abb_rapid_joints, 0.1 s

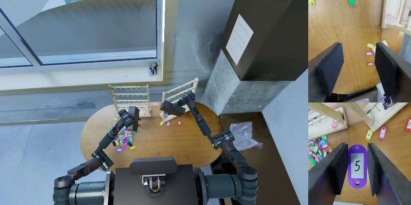R joints -48 85 62 -90 31 103 54, 539 -108 253, 26 27 -93, -26 -91 -34, 20. L joints -118 -100 138 -108 -14 114 -139, 466 98 266, 23 -23 -95, 96 -14 26, 34. Camera -95 -11 1415, 53 -1 -85, -5 -100 -2
T_ROB_R: MoveAbsJ [-48.1,85.2,61.9,-90.4,30.6,102.5,54.2], vmax, fine, tool0;
T_ROB_R: g_MoveTo 19.8;
T_ROB_L: MoveAbsJ [-118.4,-100.3,138.5,-107.8,-14.5,114.5,-138.8], vmax, fine, tool0;
T_ROB_L: g_MoveTo 34.5;

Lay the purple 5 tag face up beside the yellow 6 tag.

T_ROB_R: MoveAbsJ [-48.3,85.2,61.9,-90.2,30.6,102.3,54.1], vmax, fine, tool0;
T_ROB_R: g_MoveTo 14.1;
T_ROB_L: MoveAbsJ [-113.6,-95.0,138.6,-108.7,-13.8,112.1,-139.0], vmax, fine, tool0;
T_ROB_L: g_MoveTo 35.1;
